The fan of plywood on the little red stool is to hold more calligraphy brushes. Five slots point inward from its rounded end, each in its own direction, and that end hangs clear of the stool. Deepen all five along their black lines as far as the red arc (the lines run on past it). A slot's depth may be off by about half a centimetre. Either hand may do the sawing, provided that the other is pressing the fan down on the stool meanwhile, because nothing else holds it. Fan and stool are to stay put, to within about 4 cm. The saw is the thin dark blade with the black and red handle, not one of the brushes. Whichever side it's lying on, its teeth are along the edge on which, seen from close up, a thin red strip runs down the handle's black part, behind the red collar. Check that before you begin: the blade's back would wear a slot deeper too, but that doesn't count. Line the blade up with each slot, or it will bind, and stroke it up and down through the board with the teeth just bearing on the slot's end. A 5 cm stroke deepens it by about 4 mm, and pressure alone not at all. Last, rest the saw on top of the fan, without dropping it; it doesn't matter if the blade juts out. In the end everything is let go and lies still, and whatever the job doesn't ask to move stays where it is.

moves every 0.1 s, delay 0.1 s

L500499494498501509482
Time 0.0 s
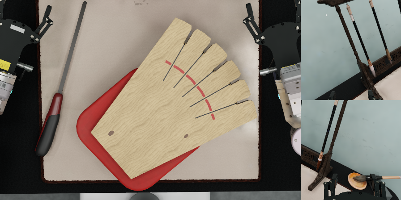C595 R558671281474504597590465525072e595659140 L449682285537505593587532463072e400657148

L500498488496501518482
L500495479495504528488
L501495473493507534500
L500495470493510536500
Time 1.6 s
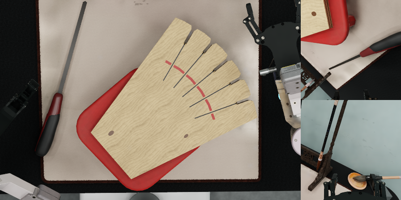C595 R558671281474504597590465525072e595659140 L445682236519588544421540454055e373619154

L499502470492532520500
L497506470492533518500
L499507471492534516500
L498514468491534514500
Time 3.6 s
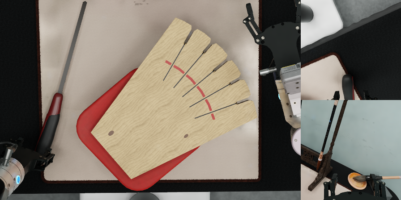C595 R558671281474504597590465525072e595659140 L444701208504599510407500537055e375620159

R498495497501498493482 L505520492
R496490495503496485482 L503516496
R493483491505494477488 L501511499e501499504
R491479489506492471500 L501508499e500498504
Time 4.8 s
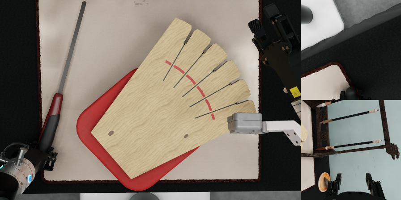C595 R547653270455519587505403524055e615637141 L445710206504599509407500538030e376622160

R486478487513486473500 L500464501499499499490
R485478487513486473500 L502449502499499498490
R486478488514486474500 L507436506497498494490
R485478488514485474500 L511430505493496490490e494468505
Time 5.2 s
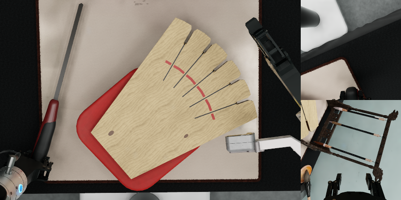C595 R541644264446526580458409501055e619628144 L447692202508600501407507535030e374615160

R485480488514484475500 L513427510491493488490e496467508
R484478488515484476500 L513428511490491487490
R484479489516484477500 L519431514488488485490
R483479488517483477500 L523433516485486484490
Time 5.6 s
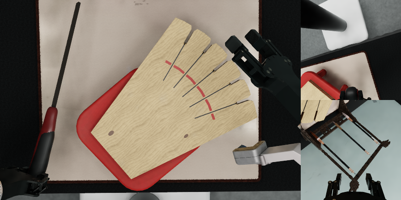C595 R534637259439532573431433472055e620623147 L455664202529594483407532519030e373604163

R482479488517482478500 L526437520484484484490
R480478487517482479500 L527439523485483484490
R479479487518482479500 L529444525485481484490
R478479487518481480500 L530449527485480485490
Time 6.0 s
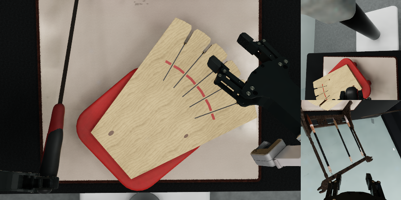C595 R528630255434537566425464445055e620621151 L466642207552580471415552490030e376595169

R478480487518481481500 L532454529486479486490e507484511
R478480488519481482500 L533457531487478486490e507484509
R477481487519480482500 L531462534487477487490
R476481486519479482500 L531465535488476487490
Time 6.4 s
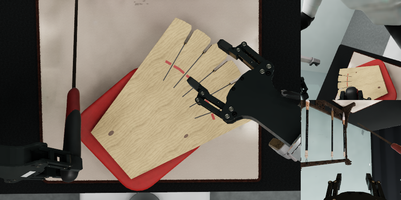C595 R518622250428543555442507419055e618617159 L481622220578558477439561449030e379590173

R477481487519479484500 L532469537489475489490
R477480488520479485500 L532470539489475490490
R480484490518482487500 L529477533491478492490
R482486491515485490500 L524483529494481494490
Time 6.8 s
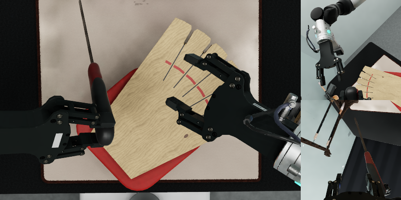C595 R510616246425546546469537412055e616612165 L493613233589545496468557424030e381589176

R487491493510489493500 L517488520496487496490
R490493495507492495500 L512491514498491497490
R495496498504496498500e500487502 L506494507499496499490
R498498500e502490499 L503496501
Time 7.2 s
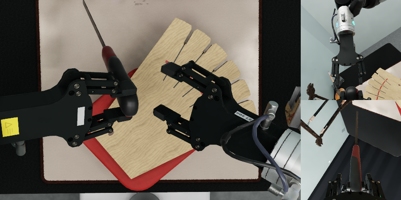C595 R505613243423548541486550415055e614608168 L500609241591541509485553416030e383588178

R502500502 L501496501
L500497501
L500497500
L500497500
L500497500
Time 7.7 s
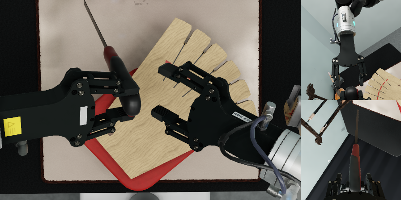C595 R505613243423548541486551415055e614606168 L500609241591541509485552416030e383588179

hold
hold
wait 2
R494503502499500499500
R488507503
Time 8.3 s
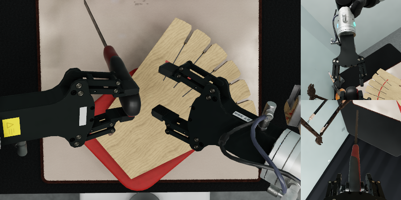C595 R505613244423548542486551415055e613606169 L500608241591541509485553416030e383588179

R479511504499500499500
R474514506498501499500e486494517
R475514505e487492516
R480511504498500499500
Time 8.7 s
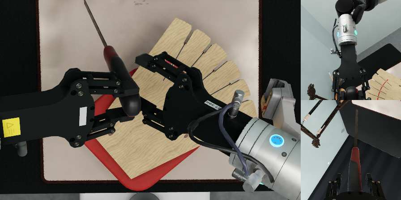C595 R496618247424550542485550415055e609605174 L500608241591541509485553416030e383588179

R485508502
R488506501
R494504500499500500460e497493503
R497503500499500500460e500493501
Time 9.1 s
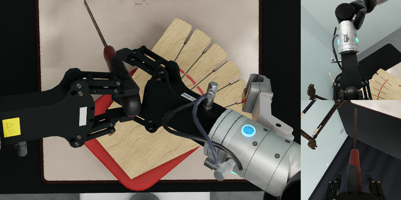C595 R492620248424550541485548414043e607604178 L500608241591541509485553416030e383588179

R500500500501500499460
R500501499500499500471
R500501499500499500471
R500501499500500500471
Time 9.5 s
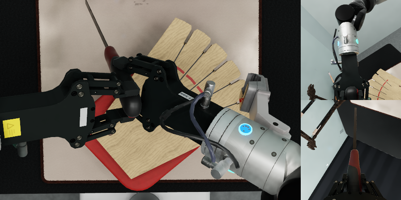C595 R492620248424550541486549414030e607603178 L500608241591541509485553416030e383588179

hold
hold
hold
hold
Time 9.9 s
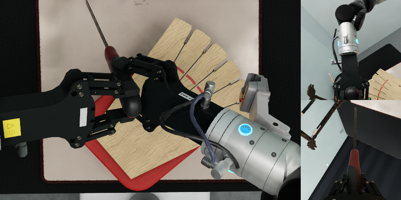C595 R492620248424550541485549414030e607603178 L500608241591541509485553416030e383588179

L500500501500500500521
L500500501500500500521
L500500501500499500519
L501501498500500500505
L501501498
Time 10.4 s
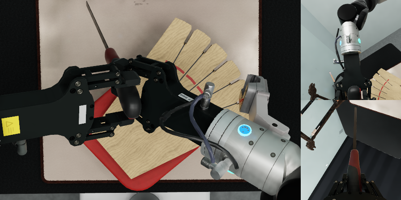C595 R492620248424550541486548414030e607603178 L500608241591541510486553416050e383588178

hold
hold
L484497495
L467494491
R508493505497502499490 L473512491495491500500
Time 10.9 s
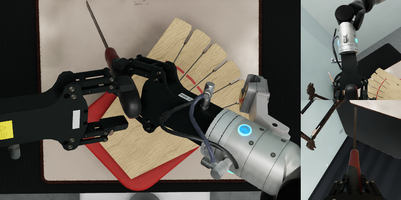C595 R492620248424550541486549414030e607602178 L494608240591542509484552416050e380589175

R516488510494504499490 L489534489489484501500
R527479519490507499490e501479499 L503552484486483502500
R535477525486510498490e499475500 L509555486485483502500
R540476532486513496490 L512557485485483502500
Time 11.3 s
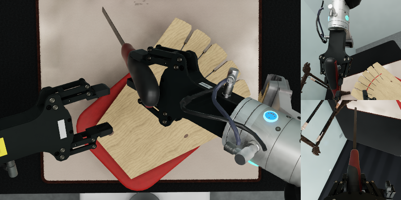C595 R502614253428558539478535409030e606597178 L492624237585546524506538408050e376592169

R537480531485513495490 L512557485485483502500e501518504
R535485532484514495490 L513558484485483502500e504521509
R536488535483515494490 L514557484485483501500
R533496533484514493490 L514558483485483501500
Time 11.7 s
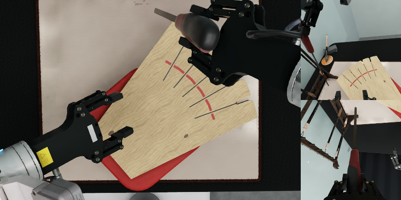C595 R518609265440572536462514409030e601586181 L497646233576554537531520407050e378599172

R529501531486514492490 L513559484484483502500
R518514521490510494490e480479506 L514559484485484502500
R510523513494507496490e490490503 L514558485486485502500
R507527506497504497490 L512549489491491501500
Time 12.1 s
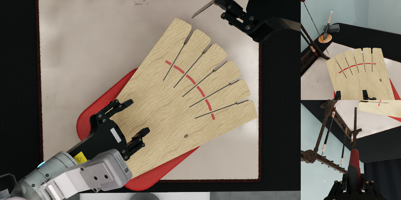C595 R526613274451581533450504414030e594579185 L501668228563564543553503416050e383607179

R503524501498502499490 L510538495495497500500e513524508
R500519498 L505527499e508518503
R500513498 L503520500
R500507499e500496499 L502514500
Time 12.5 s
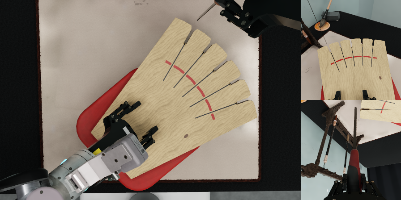C595 R527620274452582532448504415030e594580185 L504679227562566542556500417050e388614182

R500503499e499493498 L501511499
R502501500 L501509499
L500509499
L500506498
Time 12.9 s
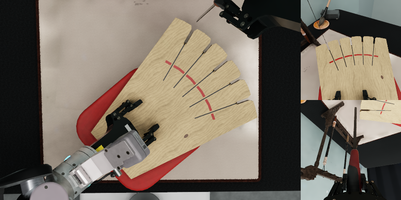C595 R527621274452582532448503415030e594580184 L504683227562566542556500417050e389616182

L500503498
L500503498
L500503498
L499503498
L499503498
L499503498
L499502499
L499502499
L499503498
L499502499
L499502499
L499502499
R494502489 L499503499
R488505478501500499490 L499503499
R486504473 L499503499
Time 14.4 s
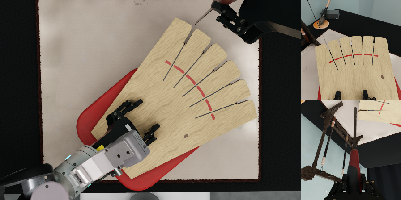C595 R525622270453582533448504415030e596580183 L504683227563566542556500417050e389616182

R486502474 L499504499
R490500481e506494493 L499504499
R492501486e503489493 L499504498
R498516493 L499504498
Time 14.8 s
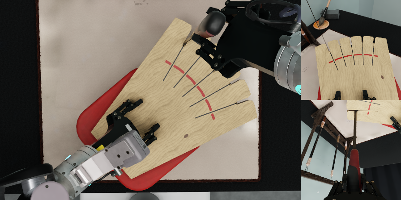C595 R520622262452582532448504415030e600582181 L504683228563566542556500417050e389616182

R498533495 L499504498
R499544495 L499504498
R498543495e505511499 L499504498
R499509496e500493497 L499504498
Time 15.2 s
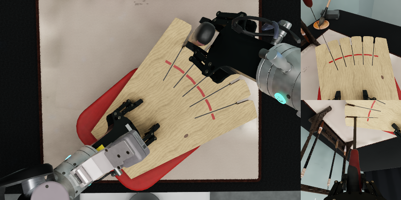C595 R519636261452581533448504415030e601583180 L504683228563566542556500417050e389616182

R501477497 L499504498
R498456499 L499504498
R497457499 L499504498
R497490499e497486497 L499504498
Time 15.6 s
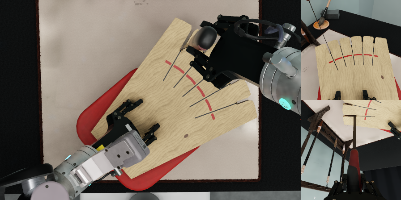C595 R519625259453582532448504414030e601579179 L504683228563566542556500417050e389616182

R498522500e501498498 L499504498
R501543497 L499504498
R501543497 L499504498
R499511496 L499504498
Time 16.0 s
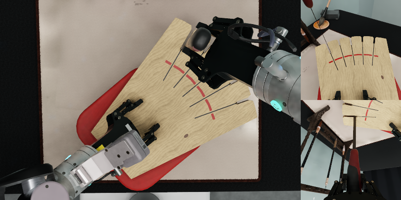C595 R518636259453582533448505415030e601578178 L504683228563566542556500417050e389616182

R499478496 L499504498
R498457499 L499504498
R497456500e491471493 L499504498
R498490500e496483495 L499504498
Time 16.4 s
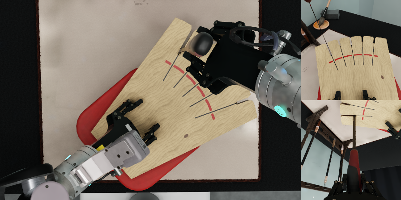C595 R517625257452582532448503414030e601576178 L504683228563566542556500417050e389616182

R499522500 L499504498
R501543497 L499504498
R500544496 L499504498
R499511496 L499504498
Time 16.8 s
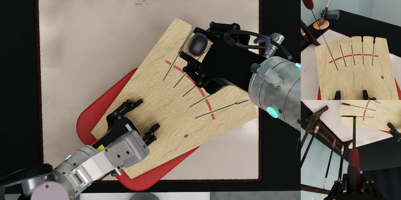C595 R517636257453582533448505415030e600575177 L504683228563566542556500417050e389616182

R499478496 L499504498
R498457499 L499504498
R497455500e492474492 L499504498
R498489499e496485496 L499504498
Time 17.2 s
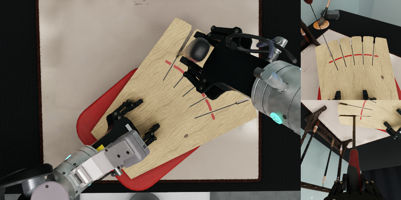C595 R516625256452582532448503414030e600573177 L504683228563566542556500417050e389616182

R499523500 L499504498
R501544497 L499504498
R500544496 L499504498
R499510496 L499504498
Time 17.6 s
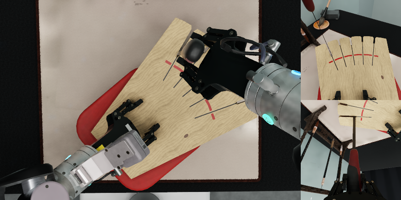C595 R516636256453582533448505415030e600572176 L504683228563566542556500417050e389616182

R499478496 L499504498
R498457499 L499504498
R497456500 L499504498
R497489500e496488496 L499504498
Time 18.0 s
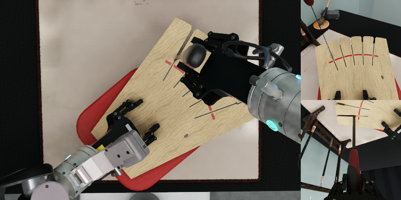C595 R516625254453582532448504415030e600571175 L504683228563566542556500417050e389616182

R498522499e500500500 L499504498
R501544497 L499504498
R500544496 L499504498
R499511496 L499504498
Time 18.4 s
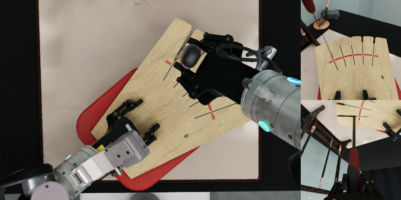C595 R515636254453582533448505415030e600570175 L504683228563566542556500417050e389616182

R499477496 L499504498
R498457499 L499504498
R498456500 L499504498
R498490500 L499504498
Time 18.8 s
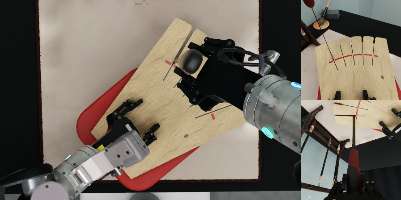C595 R515627252453582532448504414030e600569175 L504683228563566542556500417050e389616182

R498522500 L499504498
R499543496e502510504 L499504498
R499544495e502511505 L499504498
R511524516 L499504498
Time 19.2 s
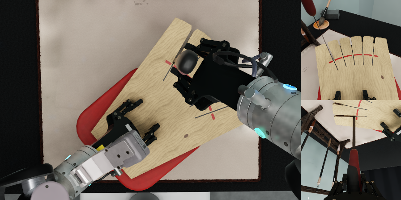C595 R514636252453582533448505415030e599570175 L504683228563566542556500417050e389616182

R522504537 L499504498
R528485551 L499504498
R526479549 L499504498
R523479538501503500490 L499504498
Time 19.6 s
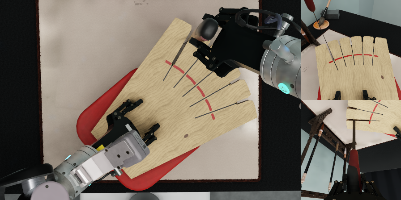C595 R524633267452582532449504414030e597570178 L504683228563566542556500417050e389616182

R521482526501504499490 L499504498
R527484502500510499490 L499504498
R533483486500515500490 L499504498
R521482480500511500490 L499504498
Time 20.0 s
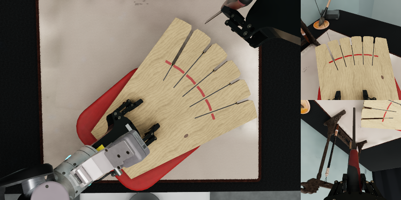C595 R535627270458582538438504422030e597568177 L504683228563566542556500417050e389616182

R505481482501505500490 L499504498
R497487490 L499504498
R500495497 L499504498
L499504498
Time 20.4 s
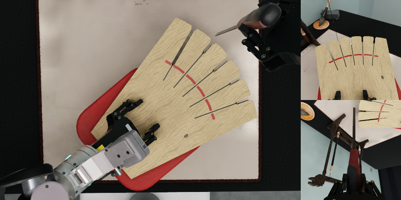C595 R536622265459582540434504425030e602567171 L504683228563566542556500417050e389616182

L499504498
L499504498
L499504498
L499504498
L499504498
L499504498
L499504498
L499504498
L499504498
L499504498
R495500495499500501490 L499504498
R491501489498501501490 L499504498
R487501483 L499504498
R485500481 L499504498
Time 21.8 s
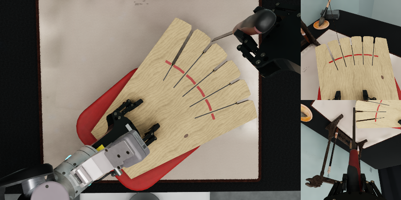C595 R533622262459582540433503426030e602567170 L504683228563566542556500417050e389616182

R487499484e499490493 L499504498
R490500488e498488493 L499504498
R495517493 L499504498
R495534495 L499504498
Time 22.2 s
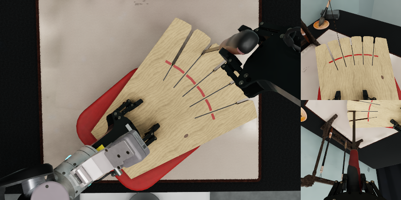C595 R529623257459582541433504425030e603566169 L504683228563566542556500417050e389616182

R497545495 L499504498
R498545495 L499504498
R498512495 L499504498
R498478495 L499504498
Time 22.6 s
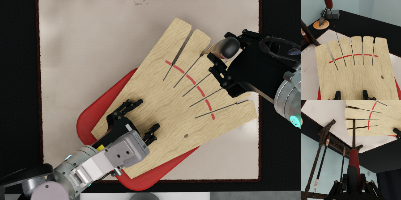C595 R528637256459583539433503425030e604568169 L504683228563566542556500417050e389616182

R497457498 L499504498
R496456500 L499504498
R497491500 L499504498
R497523499 L499504498
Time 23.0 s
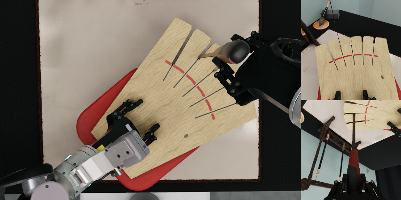C595 R527623256459582540434504425030e603566168 L504683228563566542556500417050e389616182

R498544496e503509504 L499504498
R498545495e502511506 L499504498
R498512495 L499504498
R498479495 L499504498
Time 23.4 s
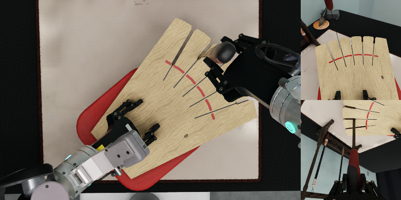C595 R527637254460583539433503425030e604567169 L504683228563566542556500417050e389616182

R497458499 L499504498
R497456500 L499504498
R497490499 L499504498
R496523499 L499504498
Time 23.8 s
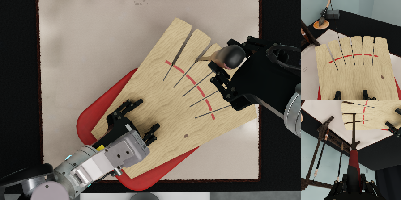C595 R526624254459582540433503425030e603565168 L504683228563566542556500417050e389616182

R498545496 L499504498
R498546495 L499504498
R498512496 L499504498
R498478496 L499504498
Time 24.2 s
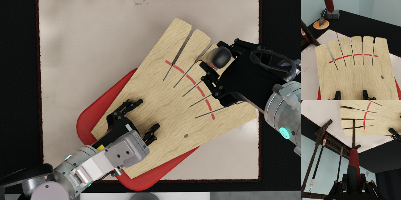C595 R526637253459583539433503425030e604567169 L504683228563566542556500417050e389616182

R497457499 L499504498
R497456499 L499504498
R497491499 L499504498
R496523499 L499504498
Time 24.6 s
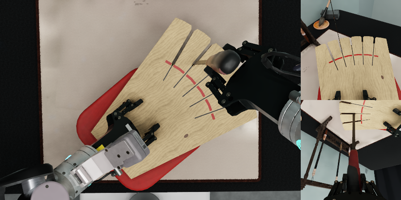C595 R525623252459582540433504425030e603565167 L504683228563566542556500417050e389616182

R498544496e502509505 L499504498
R499545495e502511506 L499504498
R499512496 L499504498
R498479496 L499504498
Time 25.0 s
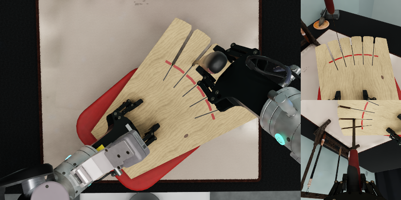C595 R524637251459583539433503425030e603566168 L504683228563566542556500417050e389616182

R496458499 L499504498
R497456499 L499504498
R497490499 L499504498
R497523499 L499504498
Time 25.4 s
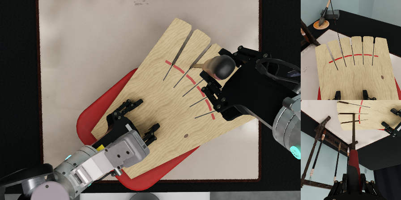C595 R523623251459582540433503425030e603564167 L504683228563566542556500417050e389616182

R498544496 L499504498
R499546496 L499504498
R498512496 L499504498
R498479495 L499504498
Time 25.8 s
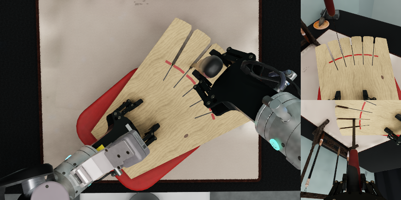C595 R523637250459583539433503425030e603565168 L504683228563566542556500417050e389616182

R497457498 L499504498
R497456500 L499504498
R497490500 L499504498
R496523499 L499504498
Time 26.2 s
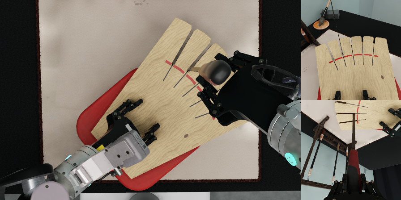C595 R522623250459582540433503425030e603563167 L504683228563566542556500417050e389616182

R498544496 L499504498
R499545495 L499504498
R499512496 L499504498
R498479496 L499504498
